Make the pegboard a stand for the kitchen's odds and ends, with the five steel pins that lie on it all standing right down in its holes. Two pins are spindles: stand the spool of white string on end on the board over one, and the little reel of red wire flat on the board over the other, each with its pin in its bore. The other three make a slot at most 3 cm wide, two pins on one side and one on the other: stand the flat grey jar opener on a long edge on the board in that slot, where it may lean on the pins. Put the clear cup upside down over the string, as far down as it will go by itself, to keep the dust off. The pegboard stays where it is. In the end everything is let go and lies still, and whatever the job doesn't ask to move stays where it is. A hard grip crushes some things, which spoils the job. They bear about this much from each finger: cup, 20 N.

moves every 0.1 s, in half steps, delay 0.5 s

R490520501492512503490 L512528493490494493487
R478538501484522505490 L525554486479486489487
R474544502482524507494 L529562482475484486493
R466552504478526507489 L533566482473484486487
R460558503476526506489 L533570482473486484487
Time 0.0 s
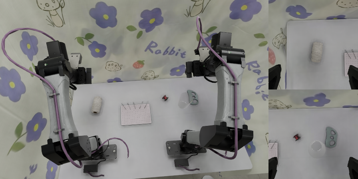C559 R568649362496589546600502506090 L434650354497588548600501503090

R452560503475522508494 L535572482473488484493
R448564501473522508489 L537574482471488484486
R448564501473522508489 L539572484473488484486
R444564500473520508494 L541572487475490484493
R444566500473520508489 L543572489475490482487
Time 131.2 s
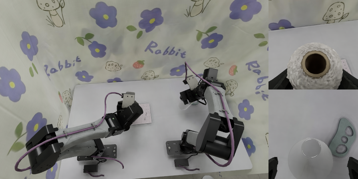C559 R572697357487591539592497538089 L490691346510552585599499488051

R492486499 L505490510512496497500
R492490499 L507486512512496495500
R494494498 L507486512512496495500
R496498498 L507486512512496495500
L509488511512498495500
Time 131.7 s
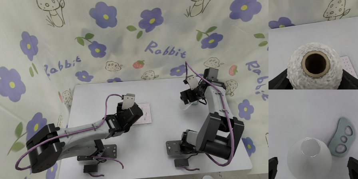C559 R572696357486591539592498538089 L489694344510553584599502487051

L507488508510498495500
L508488506506500494500
L506488506504500494500
L504494502
L502496502
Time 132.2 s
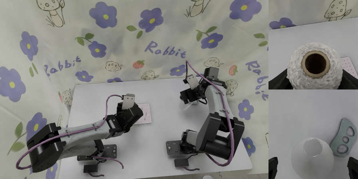C559 R571695357484591538592499539089 L489693345509551586599503488051

hold
hold
hold
R504508504 L500508498498500504508
R506514506504500498500 L502514498496500506500
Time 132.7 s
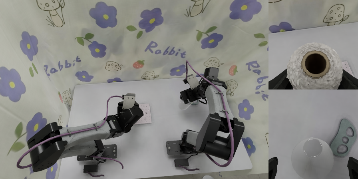C559 R571695357484591539592499539089 L490692346510547588599501489051

R506524504 L502520498494500508500
R502536500 L502524498493500510500
R500542496 L504520498493500510500
R502542498 L506516500496500508500
R504542500 L508514501496500508500
R504546502 L508510502496500506500
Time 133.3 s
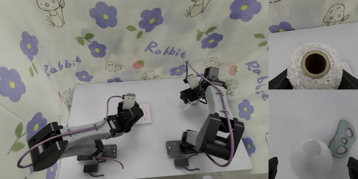C559 R571695358485590541592498539089 L490693346509549587599503488051

R498548494 L510506503498500506500
R497548488494500502500 L512504505498500504500
R497536490 L514502505498500504500
R498524494 L516502505498500504500
R498518496 L516502507502500498500
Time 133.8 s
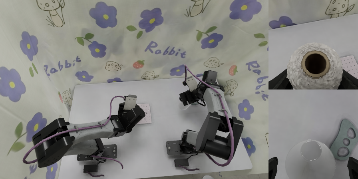C559 R571701357485590541592497539089 L490698346505552585599509488051

R498518494 L514504505504500492500
R499518492496500502495 L510508505507500486500
R499518490496500502495 L504520500507500486500
R499516492496500502495 L500528498507500488500
R498510496496500502495 L502524500507500486500
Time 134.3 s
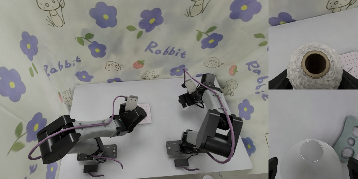C559 R571705357485590540592497539089 L490701346503555584598513488051

R500504500498500502495 L506512502507500488500
R500500500500500500495 L508506504507500488500
R500498500502500500495 L508506504505500488500
R500498500502500500495 L502514500505500490500
R500498500502500500495 L498516498502500494500
